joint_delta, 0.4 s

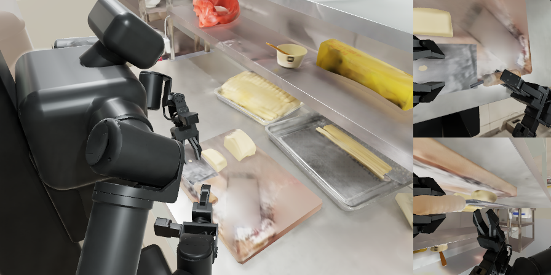R joints 35 -36 16 -118 85 -22 -19, 227 -49 94, 57 82 -10, 2 10 99, 29. L joints 2 51 -31 -144 -16 53 -67, 249 103 103, -1 -53 -85, -100 4 -1, 41. Camera -68 -596 818, 37 68 -63, 88 -47 0

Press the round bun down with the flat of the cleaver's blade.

R498501502505502499501471 L523500502526501465522499
